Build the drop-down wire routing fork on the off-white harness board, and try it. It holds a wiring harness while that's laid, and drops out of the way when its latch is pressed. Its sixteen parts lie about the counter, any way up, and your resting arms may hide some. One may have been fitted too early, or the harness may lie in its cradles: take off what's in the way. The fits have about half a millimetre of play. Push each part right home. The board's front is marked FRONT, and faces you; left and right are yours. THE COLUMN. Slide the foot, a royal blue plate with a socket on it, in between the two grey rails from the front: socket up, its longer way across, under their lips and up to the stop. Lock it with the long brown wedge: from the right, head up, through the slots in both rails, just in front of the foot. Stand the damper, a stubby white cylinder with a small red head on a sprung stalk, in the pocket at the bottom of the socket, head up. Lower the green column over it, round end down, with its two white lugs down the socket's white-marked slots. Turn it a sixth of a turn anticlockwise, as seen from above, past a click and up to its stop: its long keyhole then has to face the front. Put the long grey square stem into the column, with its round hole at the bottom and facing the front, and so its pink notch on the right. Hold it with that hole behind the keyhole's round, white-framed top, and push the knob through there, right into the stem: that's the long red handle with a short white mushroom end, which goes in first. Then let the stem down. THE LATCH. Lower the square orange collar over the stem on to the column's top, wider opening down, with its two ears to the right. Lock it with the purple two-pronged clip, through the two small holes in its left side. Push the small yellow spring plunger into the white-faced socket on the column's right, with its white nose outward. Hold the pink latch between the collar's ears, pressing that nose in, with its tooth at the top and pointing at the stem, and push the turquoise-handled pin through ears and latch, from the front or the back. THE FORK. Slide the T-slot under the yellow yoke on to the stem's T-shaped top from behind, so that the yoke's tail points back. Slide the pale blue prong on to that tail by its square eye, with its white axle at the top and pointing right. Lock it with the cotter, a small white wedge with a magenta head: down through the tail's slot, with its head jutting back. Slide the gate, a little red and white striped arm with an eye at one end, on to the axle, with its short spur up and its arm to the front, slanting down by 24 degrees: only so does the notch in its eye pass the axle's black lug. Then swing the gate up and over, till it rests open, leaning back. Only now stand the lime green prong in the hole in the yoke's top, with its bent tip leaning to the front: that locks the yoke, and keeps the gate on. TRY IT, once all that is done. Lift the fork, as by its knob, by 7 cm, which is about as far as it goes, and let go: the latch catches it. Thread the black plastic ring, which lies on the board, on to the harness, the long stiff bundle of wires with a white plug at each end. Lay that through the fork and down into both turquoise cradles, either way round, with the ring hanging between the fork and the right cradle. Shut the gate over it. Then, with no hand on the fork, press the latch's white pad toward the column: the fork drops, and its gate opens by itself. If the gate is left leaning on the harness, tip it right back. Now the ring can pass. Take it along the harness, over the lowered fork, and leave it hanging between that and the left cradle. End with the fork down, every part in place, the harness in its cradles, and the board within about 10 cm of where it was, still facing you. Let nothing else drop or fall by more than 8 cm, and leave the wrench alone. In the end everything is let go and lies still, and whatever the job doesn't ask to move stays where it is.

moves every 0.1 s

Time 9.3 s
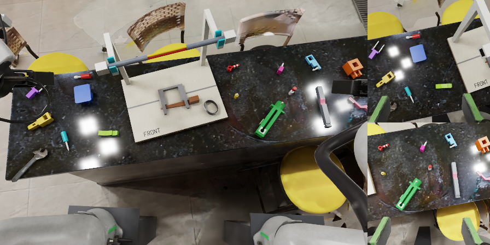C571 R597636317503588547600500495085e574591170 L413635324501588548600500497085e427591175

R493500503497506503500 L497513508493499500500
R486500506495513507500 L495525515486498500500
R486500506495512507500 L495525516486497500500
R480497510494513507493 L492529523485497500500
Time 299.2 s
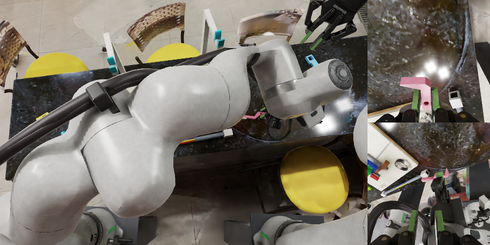C571 R584653358460585466584520451021e582575268 L566707328484598512489510401012e475596275

L479480494504473489490
L479479495504473489490
L478479496504473489490
L479478496504473488490
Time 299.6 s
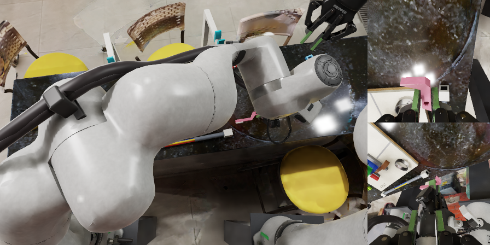C571 R584653358460585466584520450021e582575268 L560700327489599512517514402012e469587271

L479477496504473488490
L479476496504473488490
R498501498494505499500 L479475497504473488490
R496502495488510498500 L480475497504473488490
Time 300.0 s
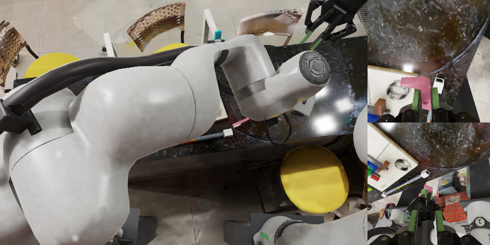C571 R584652357460585466583518448021e582575268 L554693327493599515543516411012e462580265

R492504491483514497500 L480475497504473487490
R489507490480516497500 L480475497504473487490
R486509489479517497500 L481475497504473487490
R483511487478517497500 L481475497504473487490
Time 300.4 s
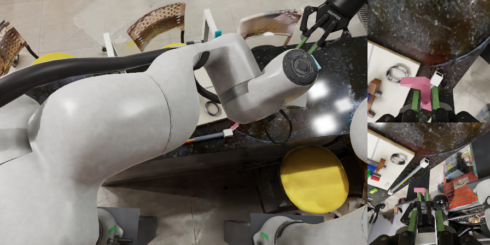C571 R580654352456579457573504432021e582576270 L548686326498598518567515427012e455574259

R482511485478517497500 L482475498504473487490
R480512483478517496500 L483475498504473487490
R478513480479517496500 L484475498504473487490
R477513478479517497500 L485475498504473487490
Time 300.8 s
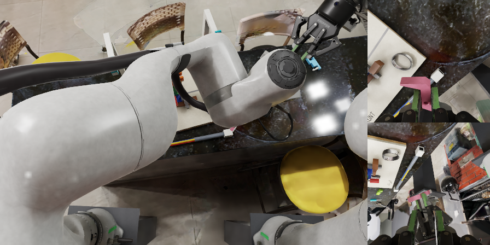C571 R575657347451571450560485421021e581578272 L542680326500597523585512449012e448570252

R476513475479517497500 L485475498504473487490
R476513474478518497500 L486475498504473486490
R475513473478518497500 L486475499505473486490
R475512471479518497500 L486475500505473487490
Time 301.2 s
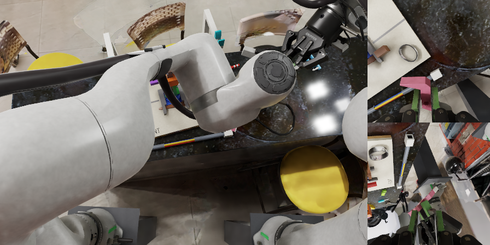C571 R568662341444562445544466417021e581578272 L536673324502596527597505474012e442567246

R474512471479518497500 L486477502505474487490
R474510470479518497500 L487479504506474487490
R474509470480519496500 L488488507506475488490
R475508471480519496500 L490496509506477488490
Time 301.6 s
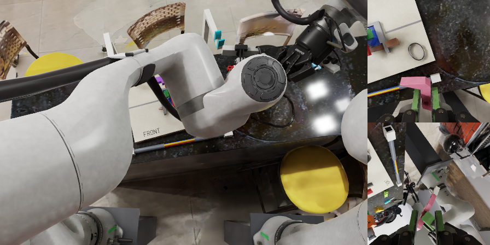C571 R561666333437551442528445421021e580577271 L531668325502595532600497501012e437566241

R475509472481519496500 L496499508504484490490
R475510473481520495500 L501500506502491493490
R475511474482520495500 L506498504502496494490
R477510476484518495500 L508496504502498495490
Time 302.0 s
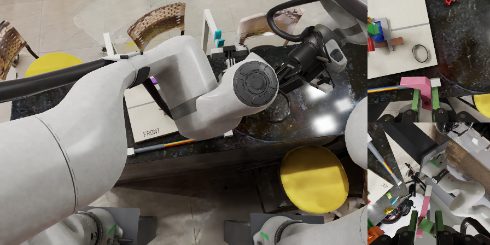C571 R554669325429542443512429431021e580575268 L529669325502594534599494511012e436566240

R481508481488515496500 L508495503502499495490
R484506485492511497500 L508495503502500495490
R485505489495509498500 L506496503501500497490
R487504491497507498500 L503498502
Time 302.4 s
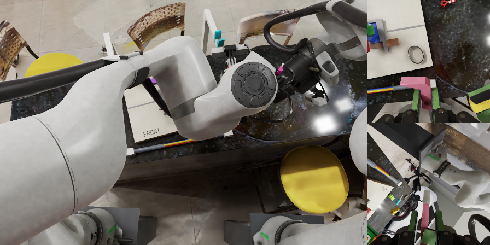C571 R549672320425538446504421439021e580574266 L530669326505593535599491512012e436566240

R488503493498506498500 L502499501
R490503494498506498500
R491502495499506499500
R491503495499505499500
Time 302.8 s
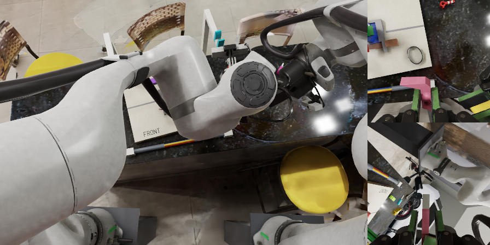C571 R546673318423537447502419441021e580573264 L531668326505593536599490512012e436566240

R491503495499505499500
R493502497500504499500
R495501499500504499500
R497500501501503499500
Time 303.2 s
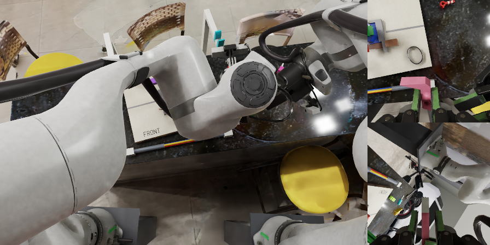C571 R545673316423536448501418443021e579573264 L531668326505593536599490512012e436566240

R498499501501503499500
R498499502502503499500
R498499502502503499500
hold
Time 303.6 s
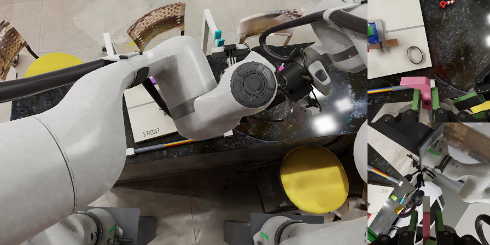C571 R545673317422537449499418442021e580572263 L531668326505593536599490512012e436566240

hold
hold
hold
hold
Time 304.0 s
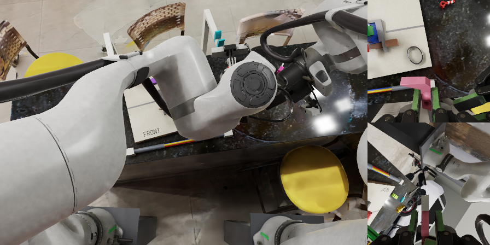C571 R544673317421537451498419442021e580572261 L531668326505593536599490512012e436566240

hold
hold
R493505497
R487507493
R484509491501499500500
